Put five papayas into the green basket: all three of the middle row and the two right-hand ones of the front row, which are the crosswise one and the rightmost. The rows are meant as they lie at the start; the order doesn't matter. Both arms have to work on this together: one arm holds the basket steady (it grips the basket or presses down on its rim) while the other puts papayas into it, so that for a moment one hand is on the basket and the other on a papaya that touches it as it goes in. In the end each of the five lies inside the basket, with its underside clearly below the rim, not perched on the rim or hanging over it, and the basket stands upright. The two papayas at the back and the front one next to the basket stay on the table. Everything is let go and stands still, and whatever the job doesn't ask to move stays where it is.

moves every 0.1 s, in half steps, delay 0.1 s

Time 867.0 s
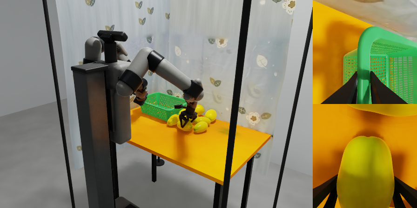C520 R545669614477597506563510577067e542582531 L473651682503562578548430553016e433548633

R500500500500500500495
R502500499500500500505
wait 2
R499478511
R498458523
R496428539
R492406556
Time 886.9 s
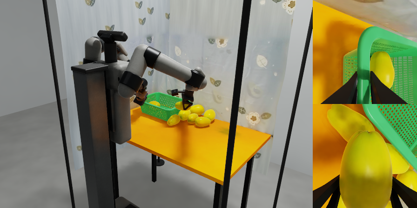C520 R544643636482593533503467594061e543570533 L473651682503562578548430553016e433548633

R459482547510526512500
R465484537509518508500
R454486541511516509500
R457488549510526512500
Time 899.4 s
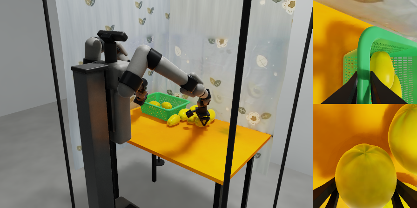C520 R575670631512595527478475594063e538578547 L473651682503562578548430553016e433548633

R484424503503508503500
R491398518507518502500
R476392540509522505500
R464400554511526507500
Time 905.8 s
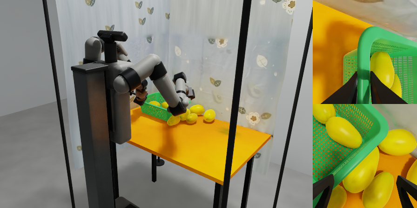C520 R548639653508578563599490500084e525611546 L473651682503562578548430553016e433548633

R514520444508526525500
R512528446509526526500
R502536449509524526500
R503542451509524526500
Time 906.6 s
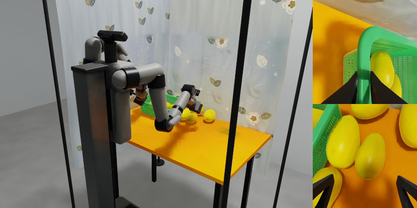C520 R556651633508573568591522465084e509629536 L473651682503562578548430553016e433548633

R497512490504506507500
R499512490504506507500
R498518486504506507500
R491514492504504507500
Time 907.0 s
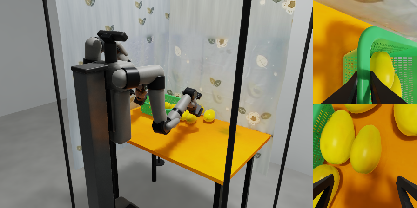C520 R557655630509573568588527460084e506631535 L473651682503562578548430553016e433548633

R495508494504504505500
R495502497504502505500
R496502498504502505500
R496504495504504505500
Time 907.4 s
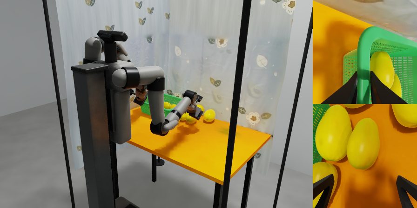C520 R556657628509572568586530458084e504632534 L473651682503562578548430553016e433548633

R495504497504502505500
R494500499e504500489
R495494504e508498491
hold
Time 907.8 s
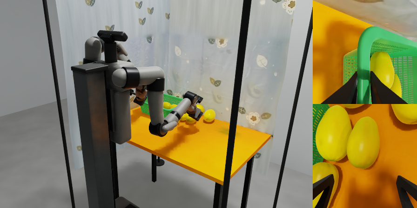C520 R556658627508571570584534456084e502633533 L473651682503562578548430553016e433548633

hold
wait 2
R497516518507502499495
R496532532513504497495
R488532523508502501500
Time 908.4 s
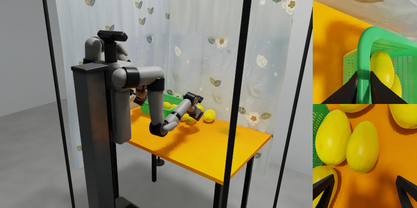C520 R557658630510568573584533457081e503633533 L473651682503562578548430553016e433548633

R488532517
R499522524
R497518528
R498508525
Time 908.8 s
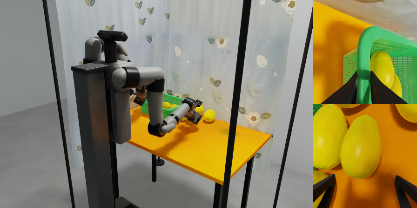C520 R556666633511568573583535456079e501633534 L473651682503562578548430553016e433548633

R498506520
R497506518
R496506517
R496504517
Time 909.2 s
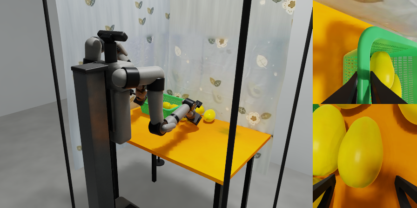C520 R557668635511567573583535456079e502632536 L473651682503562578548430553016e433548633

R496502514
R497502515
R496504517
R495502512
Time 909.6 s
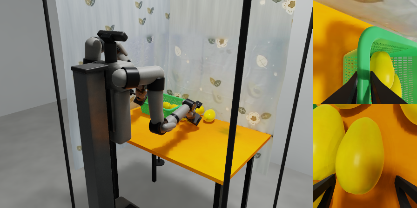C520 R557670637511567573583535456079e502632537 L473651682503562578548430553016e433548633

R494498508503498500495
R495496507502498499495
R495498507500498500490
R495498504500498500490
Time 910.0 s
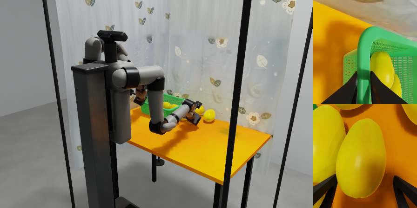C520 R557670638511567573583535456073e502632538 L473651682503562578548430553016e433548633

R495498504501498502490
R497498503501500502490
R498500501500500500490
R499500498500500500490
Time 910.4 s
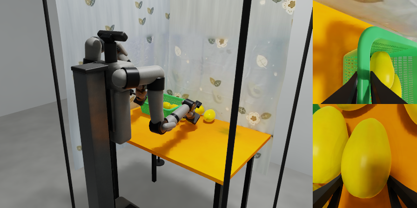C520 R557669639510566574583535457058e502632538 L473651682503562578548430553016e433548633

R499500498500500500490
R500500500500500500495
R500500500500500500495
R500500500500500500495
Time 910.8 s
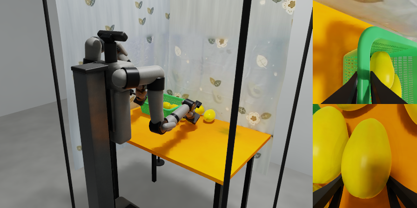C520 R557669639510566574583535457057e502632538 L473651682503562578548430553016e433548633

R500500500500500500505
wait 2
R500476497
R503454495
R502422499501488494500
R497404503501476492500
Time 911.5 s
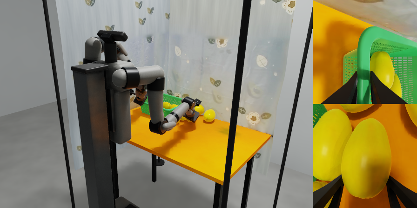C520 R555665638509567574584535458057e504631538 L473651682503562578548430553016e433548633

R486396514501466489500
R471406524501462489500
R459424529501460489500
R460432530501460489500
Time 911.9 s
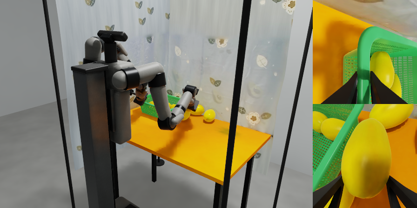C520 R551647642496567574593529479057e514625537 L473651682503562578548430553016e433548633

R454446536499460490500
R454456541499462490500
R475478526501478494500
R476486528502478493500
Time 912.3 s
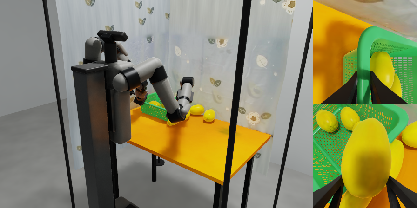C520 R540638649480568571597523505057e525615538 L473651682503562578548430553016e433548633

R464492538499470490500
R449498548498462488500
R455494553503462487500
R460504549501462489500
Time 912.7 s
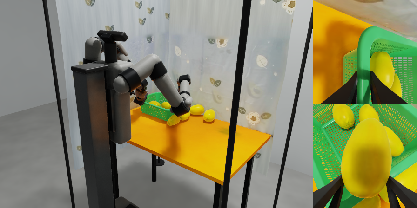C520 R531639656469570564595518526056e529607543 L473651682503562578548430553016e433548633

R453512547501462489500
R452520545502462490500
R451524544502462490500
R472512526501478494500
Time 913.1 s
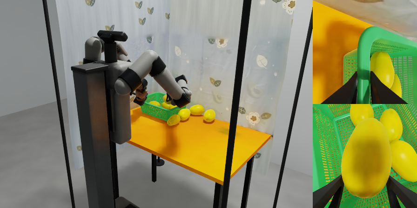C520 R522645664458573554585511551056e530599551 L473651682503562578548430553016e433548633

R470516523501478494500
R463530528501468492500
R470528520501476494500
R464528519502476496500
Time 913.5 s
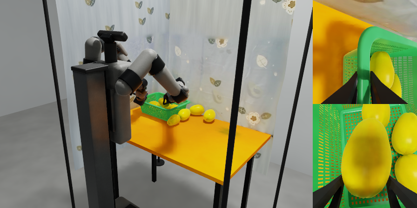C520 R515651668453575546575507566056e527596559 L473651682503562578548430553016e433548633

R465536524502472493500
R470536517498476494500
R466528515500478497500
R474520519502482496500
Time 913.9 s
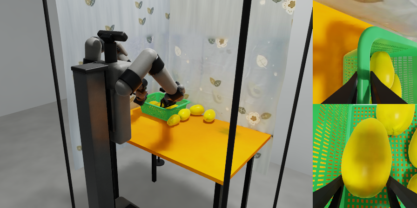C520 R510660671449577537564505577056e522596566 L473651682503562578548430553016e433548633

R479520515500486497500
R484514516502488499500
R490506513502492499500
R491504511500494500500
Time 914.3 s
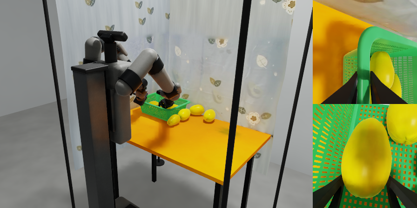C520 R506665673448579532556503583056e517595572 L473651682503562578548430553016e433548633

R492502509500494500500
R494504508500494500500
R494504508
R494504508502496499500
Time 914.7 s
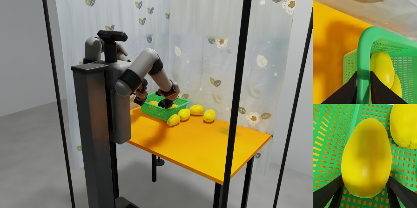C520 R505667674447579531553503585056e514594575 L473651682503562578548430553016e433548633

R494508502
R496510501500496500500
R498508501498498501515e490492513
R497506497498500501515
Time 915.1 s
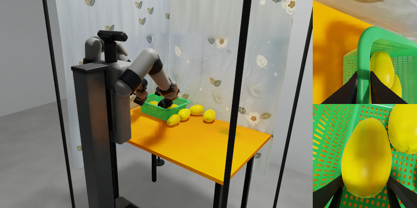C520 R504667676447579530551501586058e512592577 L473651682503562578548430553016e433548633

R497502497498500501511
hold
hold
hold
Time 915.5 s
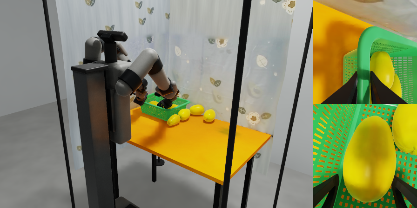C520 R504668675447580529550502586070e512592578 L473651682503562578548430553016e433548633

hold
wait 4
R515482496
R528464493
R548440489501512504500
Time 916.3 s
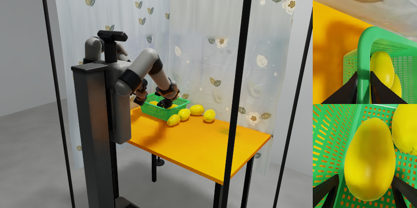C520 R504666675446579529550503586070e514592576 L473651682503562578548430553016e433548633

R558428485502524509500
R562434477502530512518
R562444472502534514518
R553456464502536514511
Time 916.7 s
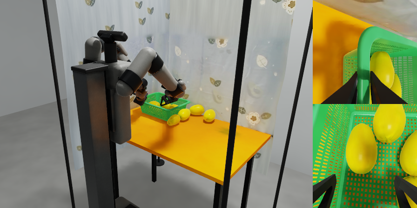C520 R514652672444573539563507577082e524592566 L473651682503562578548430553016e433548633

R548460460502536514500
R547474453498536517500
R551478452498536517500
R546484449501536517500
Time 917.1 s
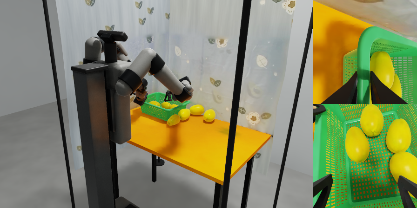C520 R523643665447566553579515559088e532594552 L473651682503562578548430553016e433548633

R540488448501536517500
R540500445498536517500
R542504444498536517500
R540516445500534518500
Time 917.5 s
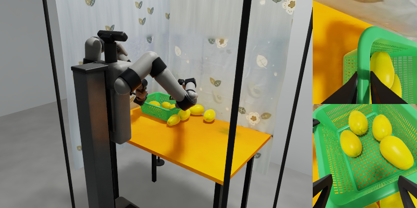C520 R532639656455559567589526538088e535601539 L473651682503562578548430553016e433548633

R542528447498534520500
R537546451498536520500
R534552456500534518500
R525558464498530517500
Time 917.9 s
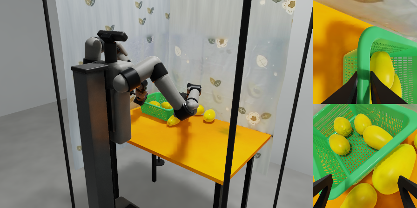C520 R542643646465553577591538515088e532609529 L473651682503562578548430553016e433548633

R521552472499526514500
R516536482500520513500
R508518494501512507500
R503518500501510504500
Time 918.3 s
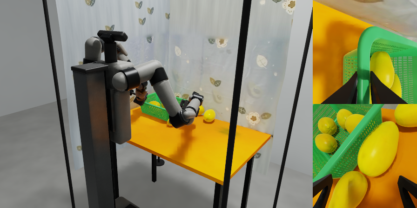C520 R547653640473552581589546500088e526616524 L473651682503562578548430553016e433548633

R504520502501512504500e478522502
R504526499502512506500
R502524499501508504500
R503520500500508503500
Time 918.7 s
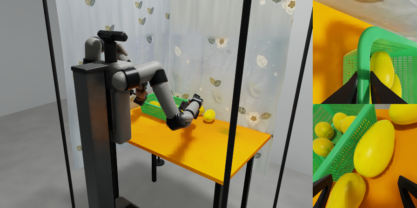C520 R547656640476549584586550495088e523619524 L473651682503562578548430553016e433548633

R507514502498508501500
R504512502500508503500
R504514499500506503500
R504516499498506501500
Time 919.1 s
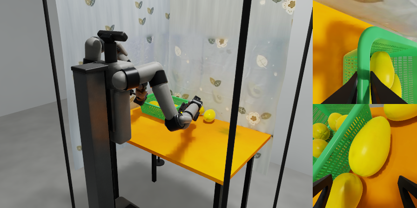C520 R548658641479549584585552491088e522621524 L473651682503562578548430553016e433548633

R503510500
hold
hold
hold
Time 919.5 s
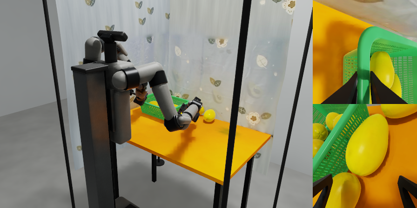C520 R548660641480550584585552490088e521621525 L473651682503562578548430553016e433548633

hold
hold
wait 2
R494508518497508513500
R488518536494516524500
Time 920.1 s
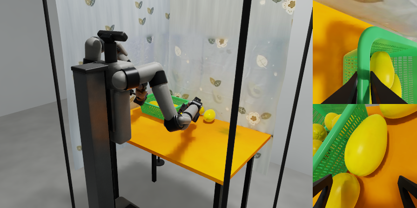C520 R549660641481550585584553488088e520622525 L473651682503562578548430553016e433548633

R487512531495510519500
R490500532501502507500
R499502530
R493510526
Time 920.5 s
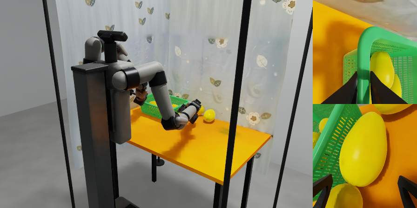C520 R548664646482550585577560480088e518623532 L473651682503562578548430553016e433548633

R488506523
R491500520
R494498518
R493500519
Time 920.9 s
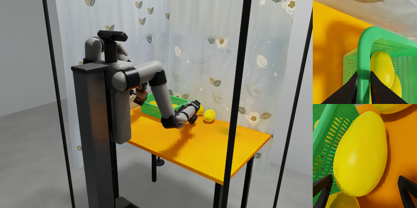C520 R547666649483551584577561479088e517623536 L473651682503562578548430553016e433548633

R491500518
R493498514
R495498512
R493500514
